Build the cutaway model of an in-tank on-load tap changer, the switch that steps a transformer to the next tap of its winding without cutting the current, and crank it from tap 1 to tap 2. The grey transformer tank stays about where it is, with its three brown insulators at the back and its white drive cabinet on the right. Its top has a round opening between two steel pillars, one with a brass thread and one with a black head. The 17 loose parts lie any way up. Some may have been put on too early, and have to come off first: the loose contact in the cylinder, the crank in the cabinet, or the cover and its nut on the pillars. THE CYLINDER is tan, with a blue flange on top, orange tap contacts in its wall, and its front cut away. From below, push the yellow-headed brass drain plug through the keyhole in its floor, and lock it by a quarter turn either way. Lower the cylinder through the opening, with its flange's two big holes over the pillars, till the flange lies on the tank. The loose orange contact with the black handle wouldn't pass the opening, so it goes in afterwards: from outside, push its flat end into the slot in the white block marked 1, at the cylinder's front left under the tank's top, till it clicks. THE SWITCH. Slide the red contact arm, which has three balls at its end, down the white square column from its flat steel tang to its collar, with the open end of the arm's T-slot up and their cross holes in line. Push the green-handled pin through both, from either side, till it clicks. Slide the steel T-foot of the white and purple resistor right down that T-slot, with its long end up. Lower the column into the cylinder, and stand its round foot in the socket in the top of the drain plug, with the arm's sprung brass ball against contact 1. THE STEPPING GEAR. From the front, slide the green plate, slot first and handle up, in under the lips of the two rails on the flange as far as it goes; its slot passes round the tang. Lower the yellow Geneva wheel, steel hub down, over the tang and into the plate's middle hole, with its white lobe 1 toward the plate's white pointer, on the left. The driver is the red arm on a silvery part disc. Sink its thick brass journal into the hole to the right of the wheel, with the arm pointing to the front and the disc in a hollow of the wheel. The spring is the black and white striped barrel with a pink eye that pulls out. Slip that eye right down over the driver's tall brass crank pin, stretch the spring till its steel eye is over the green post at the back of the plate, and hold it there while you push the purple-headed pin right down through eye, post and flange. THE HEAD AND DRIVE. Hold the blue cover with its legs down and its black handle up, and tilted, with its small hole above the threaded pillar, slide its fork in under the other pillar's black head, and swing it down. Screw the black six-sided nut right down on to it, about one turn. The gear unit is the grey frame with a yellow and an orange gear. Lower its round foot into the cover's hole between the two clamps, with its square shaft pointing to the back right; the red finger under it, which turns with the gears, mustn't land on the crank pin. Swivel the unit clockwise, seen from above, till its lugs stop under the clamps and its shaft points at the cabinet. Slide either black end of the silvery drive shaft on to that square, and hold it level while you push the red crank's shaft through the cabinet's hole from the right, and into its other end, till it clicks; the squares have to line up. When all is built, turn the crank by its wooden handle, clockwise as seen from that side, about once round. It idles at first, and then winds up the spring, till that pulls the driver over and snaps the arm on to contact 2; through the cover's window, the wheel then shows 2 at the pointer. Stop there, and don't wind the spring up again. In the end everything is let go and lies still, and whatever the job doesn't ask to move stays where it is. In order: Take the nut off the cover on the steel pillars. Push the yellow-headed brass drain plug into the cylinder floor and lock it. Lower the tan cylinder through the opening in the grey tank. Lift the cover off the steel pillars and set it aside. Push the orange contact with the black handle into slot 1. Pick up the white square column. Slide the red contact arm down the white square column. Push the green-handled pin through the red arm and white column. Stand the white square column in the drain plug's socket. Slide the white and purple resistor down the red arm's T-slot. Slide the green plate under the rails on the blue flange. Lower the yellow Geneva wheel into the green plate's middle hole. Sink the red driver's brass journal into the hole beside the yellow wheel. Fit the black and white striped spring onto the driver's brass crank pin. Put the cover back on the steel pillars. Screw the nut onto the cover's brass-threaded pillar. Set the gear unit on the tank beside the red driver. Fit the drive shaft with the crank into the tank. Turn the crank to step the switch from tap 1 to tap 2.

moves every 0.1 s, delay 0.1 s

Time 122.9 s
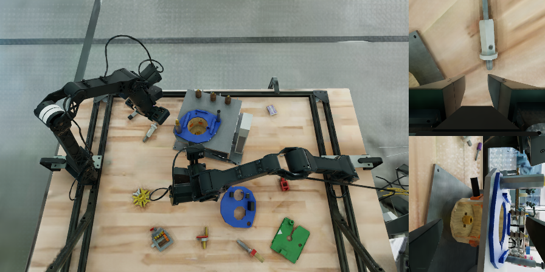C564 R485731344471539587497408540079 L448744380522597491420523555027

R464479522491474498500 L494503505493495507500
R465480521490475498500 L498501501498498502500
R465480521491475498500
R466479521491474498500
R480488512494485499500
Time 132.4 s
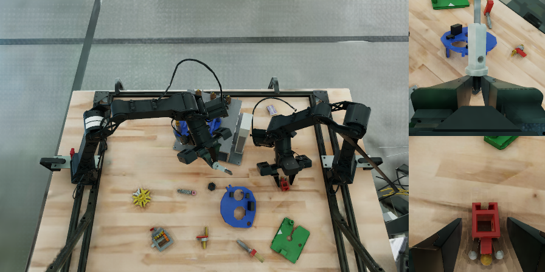C564 R572755318515570430402501481043 L506718323536568436424482438010

R500502498
hold
hold
R500500500499501500460
R500500500499501500460
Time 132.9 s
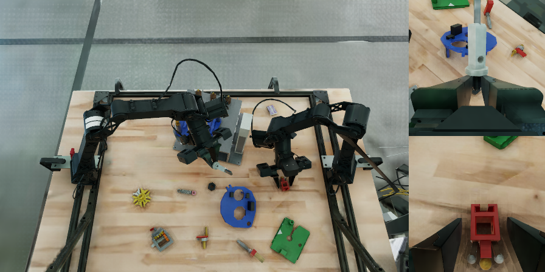C564 R572756317515570430402501481036 L506718323536568436424482438010

R501500500500500500471
R500500500500500500477
R501500500500500500477
R501500500500500500477
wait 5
R500494500
R500488500
R497477499502500502490
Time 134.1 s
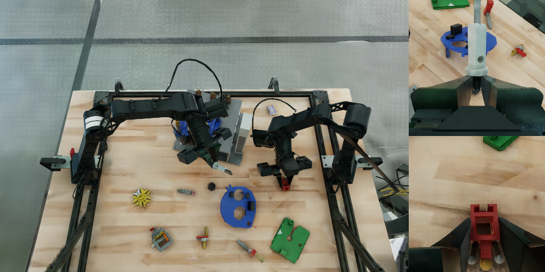C564 R572754317514569429402501482024 L506718323536568436424482438010

R494468498503500504490
R484457488508501514490
R476450478512501524490
R474445473511502528490
R478444473508502528490
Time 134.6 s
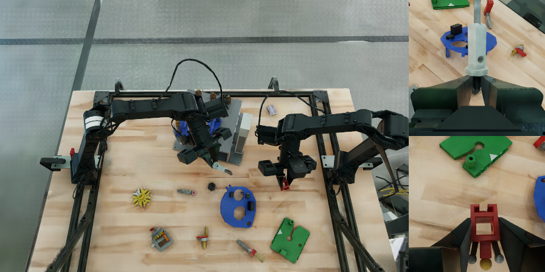C564 R565735311496579439404481481024 L506718323536568436424482438010

R470446481508505526490
R460449488510508524490
R448458500511512520490
R442467507511513516490
R438472512510515514490
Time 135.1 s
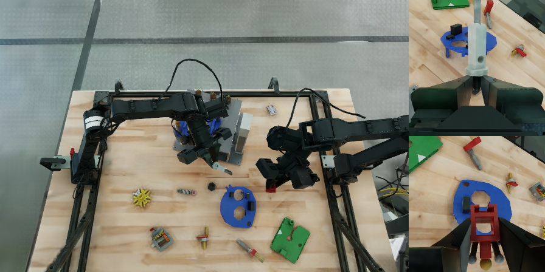C564 R545713305458579456416447485024 L506718323536568436424482438010

R438473512509516514490
R447482511506514511490
R455490511504511509490
R472500510502506504490
R485506510
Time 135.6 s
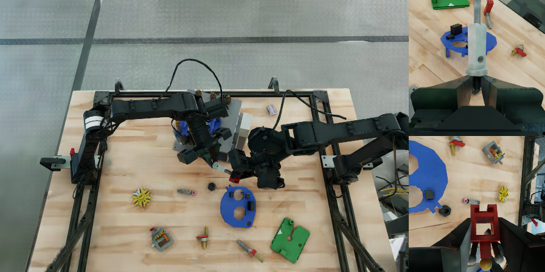C564 R519704311436573477426433495024 L506719323536568436424482438010

R494507506
R498503502
hold
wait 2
R500500500497502503490
R500499500494505505490
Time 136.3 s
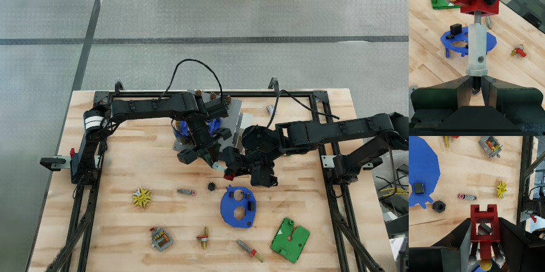C564 R516706313435573478426432496024 L506718323536568436424482438010

R500500500492507505490
R499499501492507505490
R498500502495504504490
R497502502
R497503502
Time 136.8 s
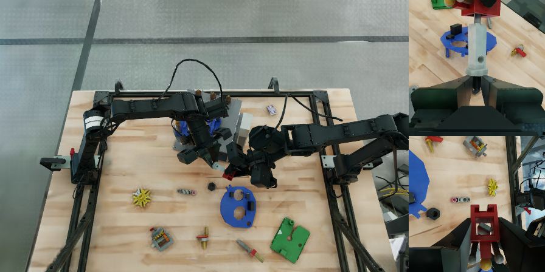C564 R515706313427565478432427510024 L506718323536568436424482438010

R498503503
R497503503
R497503502
R497503502
R498503503
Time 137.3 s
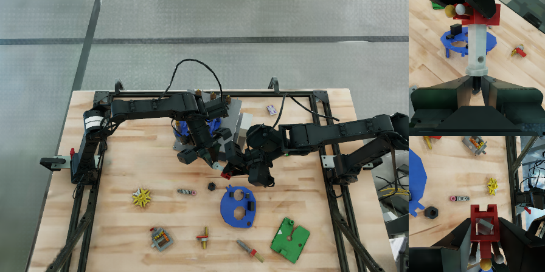C564 R514708314427565478432427510024 L506718323536568436424482438010

R497503503
R497503502
R497504502
R497503502
R497504502
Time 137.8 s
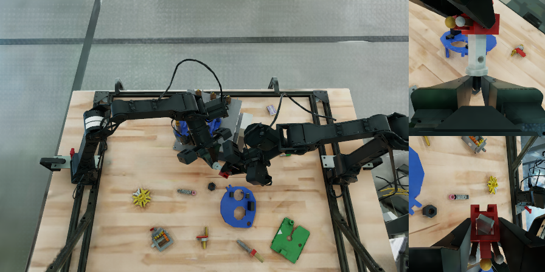C564 R512709316427565478432427510024 L506718322536568436424482438010

R498504502
R497503503
R498504502
R498503503
R497503502
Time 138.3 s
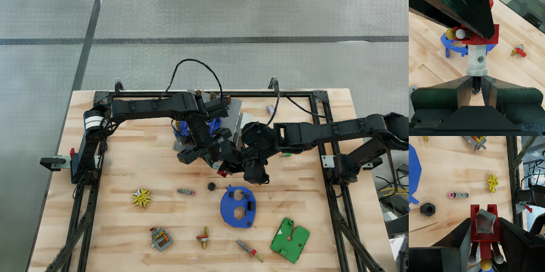C564 R511711317427565477432427510024 L506718323536568436424482438010

R497504503
R497504502
R497503503
R497503503
R498504502
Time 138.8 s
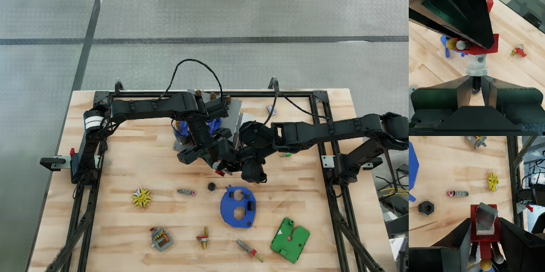C564 R510712318427565477432427510024 L506719322536568436424482438010

R498504502
R497503503
R497504503501500499490
R497504502
R498504502
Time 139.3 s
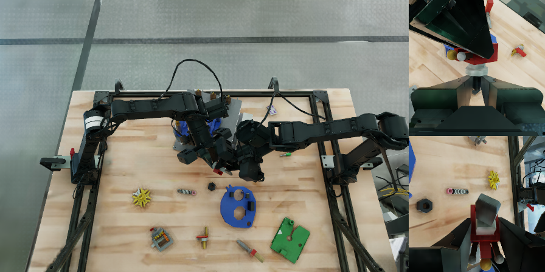C564 R508713320427565478432427510024 L506719323536568436424482438010

R499502502
hold
hold
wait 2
R500500500500500500514
R500500500500500500511
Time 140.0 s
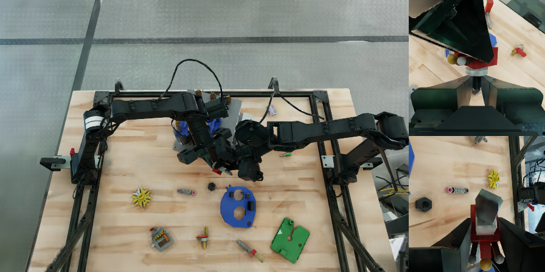C564 R508714320427565478432427509024 L506719322536568436424482438010

R500500500500500500509
hold
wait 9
R505497501
R509493502
R517487505
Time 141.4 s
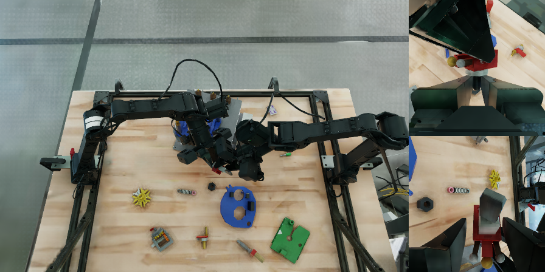C564 R509714320428565478432428510034 L506718322536568436424482438010

R522483506
R526488509499504498495
R529496511497508496495
R541515517492518490500 L498488494495497502491
R551528522487525486500 L497476488490494504491
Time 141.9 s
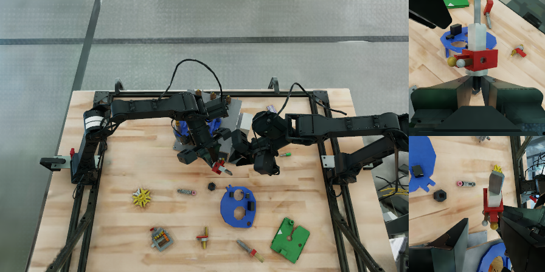C564 R522709324429568481430431517030 L506718322536568436424481438010

R556536524485529483500 L494457483482488508491
R556536524486529483500 L493443482477484510491
R555535524486529484500 L503447510480481506491
R556536524486529484500 L514458538486480502491
R556536524485528483500 L519472558493481498491
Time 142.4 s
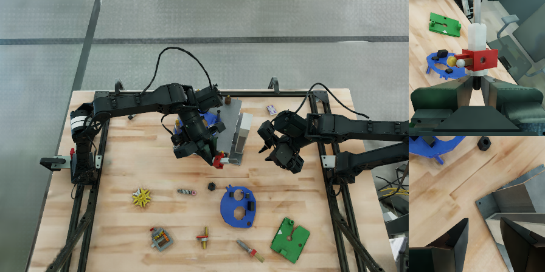C564 R550726337445584496435460565030 L506696321547552428444454431010

R556536523485528483500 L518480561497483496491
R556535523486528484500 L512487550499487496491
R556535522486528484500 L507492538499490497491
R544528518489523487500 L503496518499495499491
R533521513492517490500 L501499506
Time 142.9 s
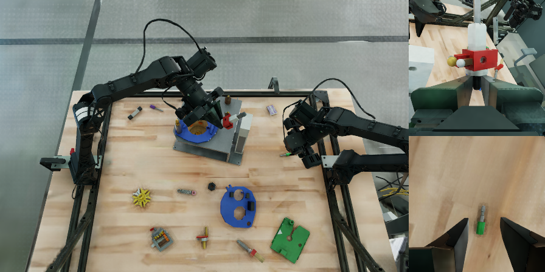C564 R577743348469595495469495595030 L512688345565546440460453421010

R516510507496508495500
R506503503499503498500
hold
hold
hold
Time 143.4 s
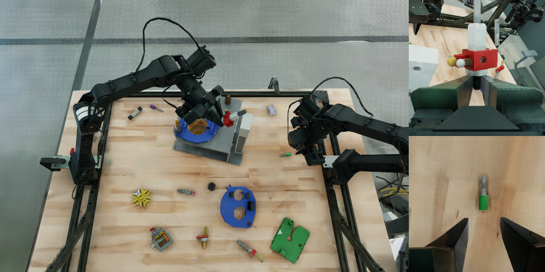C564 R583746350475597493479501598030 L513688346566546440461453421010

hold
R497508500504502502500
R494515499507502503500
R494516498507502502500
R496512500504501501500
R497510500
R498509500
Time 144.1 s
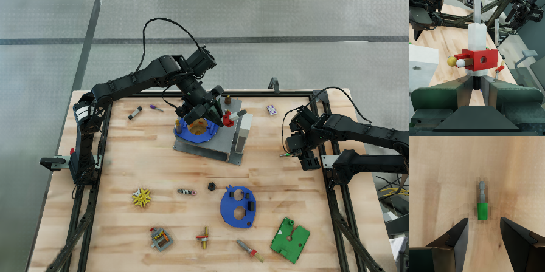C564 R581752350473596502481492598030 L513688346566546440461453421010

R499506500
R499505500
R499505499
R499506500
R499506500
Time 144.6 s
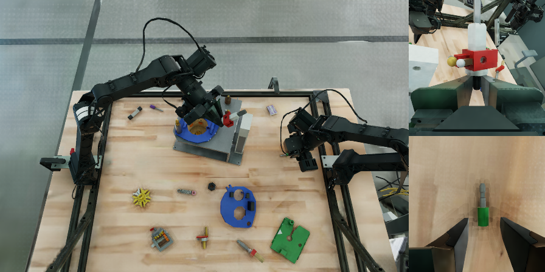C564 R581755350472596502481492598030 L513688346566546440461453421010

R499504500
R500503500
R499503499
R500503499
hold
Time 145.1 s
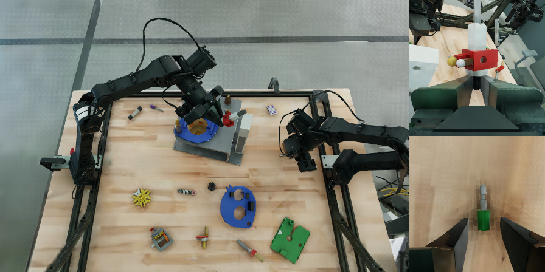C564 R580757350472596502481492598030 L513688346566546440461453421010

R501501500500500500471
R501501500500500500471
R501500499500500500483
R500500499500500500490
R501501500500500499491
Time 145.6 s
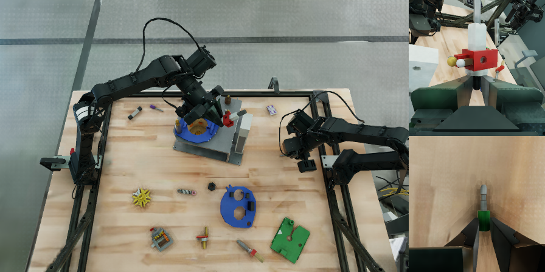C564 R580757350472596503481492598011 L513688346566546440461453421010

R500501500500500500490
hold
hold
hold
hold
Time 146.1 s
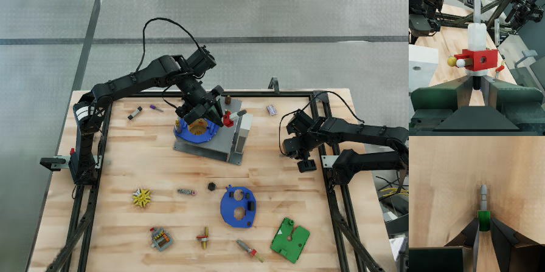C564 R580757350472596503481492598011 L513688346566546440461453421010

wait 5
R501494500
R500488500
R495474503501500503490
R494465504502501504490
R478453509505501512490
R463446511507501520490
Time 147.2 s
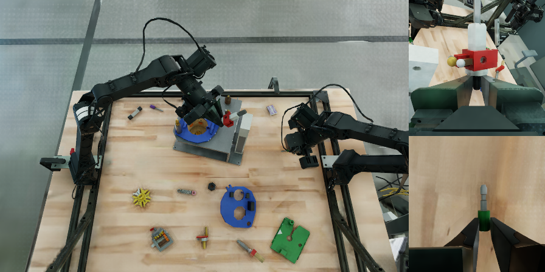C564 R578746351468595505483489598011 L513688346566546440461453421010

R459441510507501523490
R461439506506500523490
R461439502503500523490
R461439499500500523490
R456443495495501522490
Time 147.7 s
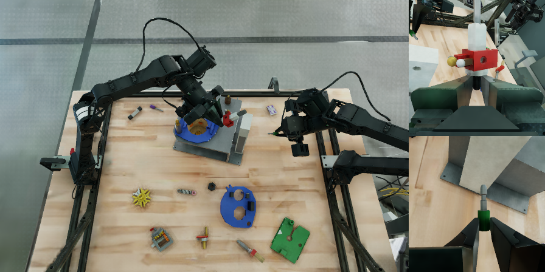C564 R557718355435575513491476597011 L513688346566546440461453421010

R452447493490501521490
R445457488484500519490
R440463486480500517490
R452474487483500512490
R467480491488500508490
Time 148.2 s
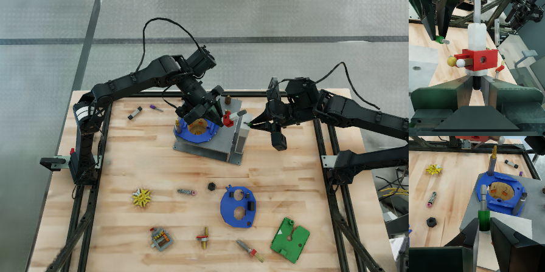C564 R531696350415553500499498600011 L513688346566546440461453421010

R484490496495499504490
R494496499
hold
hold
hold
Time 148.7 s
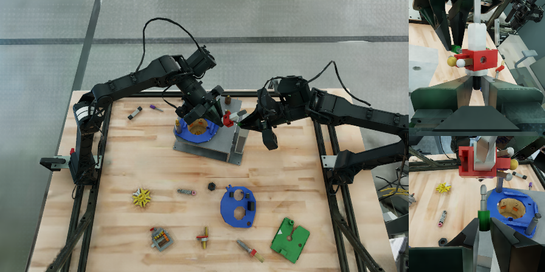C564 R525693348412548496499505600011 L513688346566546440461453421010

R499500499500502500490
R497500498500503501490
R497501498
R498499500
R498497501
R497497501
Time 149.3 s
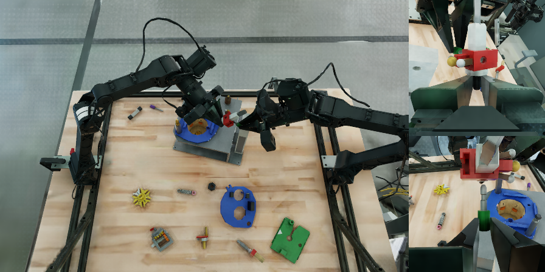C564 R524693347412548498501505600011 L513688346566546440461453421010

R497498500
R497498500
R497497501
R497496501
R498497500
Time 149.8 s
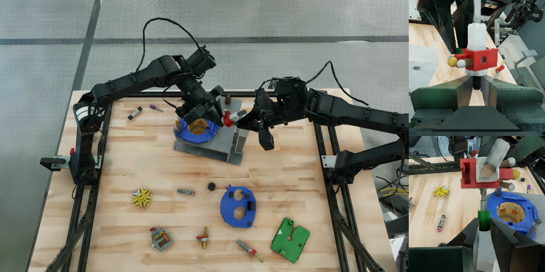C564 R522691348412548498501505600011 L513688346566546440461453421010

R497498500
R496496500
R496495501
R498496501
R498497500
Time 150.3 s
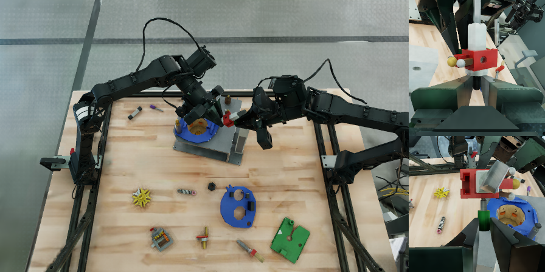C564 R521690348412548498501505600011 L513688346566546440461453421010

R497496500
R497495500
R497497501
R497497501
R497496501
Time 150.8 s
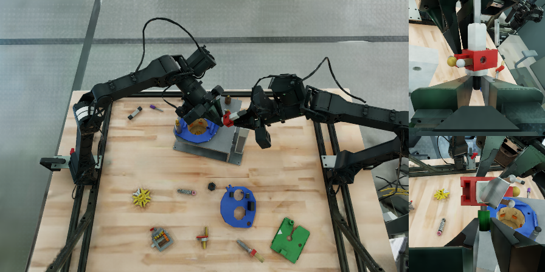C564 R519689348412548498501505600011 L513688346566546440461453421010

R497495500
R498497500
R498498500
R499498500
R500500500
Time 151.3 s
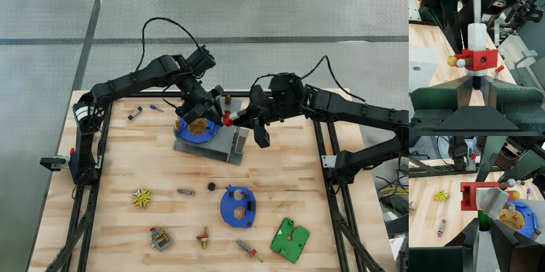C564 R519688348413548498501505600011 L512688346566545440461453421010

hold
hold
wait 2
R500500500500500500514
R500500500500500500511
R500499500500500500509
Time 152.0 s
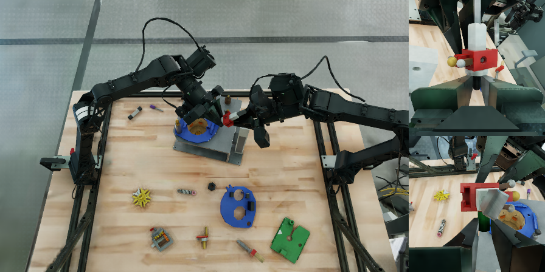C564 R519688348412548498501505600016 L513688346566546440461453421010

L499498500
hold
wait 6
R506497500
R511494500
R520490494505497505511
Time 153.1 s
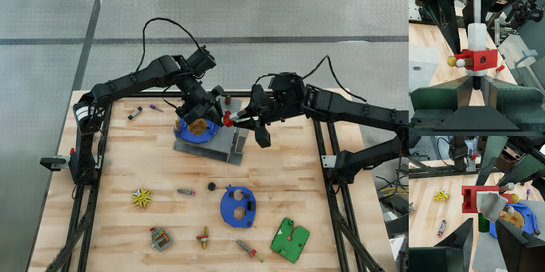C564 R520687348412548499501505600021 L513688346566546440461453421010

R526487487511494510511
R531483478519490517507 L506500497507500496491
R532480473524487523500 L512499494514500491491
R532481469526485525500 L519496489523500484491
R533481468526485525500 L524493487528500479491
